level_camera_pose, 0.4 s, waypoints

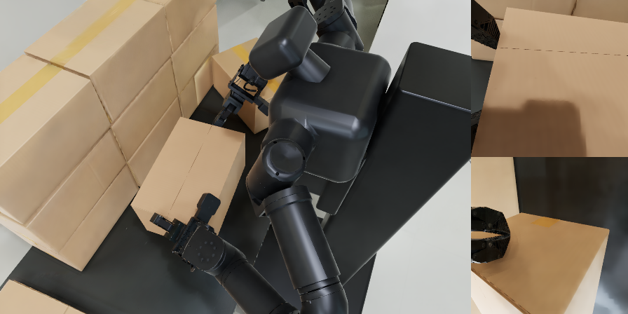R -92 980 776, -56 77 -30, -8 -41 -91, 0. L -212 987 416, -46 73 50, 74 63 -25, 81. Camera 1229, 0 83 56, 100 1 0
R477745444444577470492459409000 L447747354454573550574563475081

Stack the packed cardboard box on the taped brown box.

R485729461441575471489457410000 L452730381462570561571564471081
